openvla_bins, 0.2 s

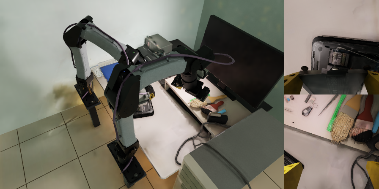R 208 -10 813, 26 43 86, 75 48 -46, 94. L -3 30 936, 18 77 61, -95 31 -10, 83. Camera 787, -1 -68 -73

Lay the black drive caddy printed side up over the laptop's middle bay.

128 127 128 129 128 129 255 111 119 128 168 107 140 176
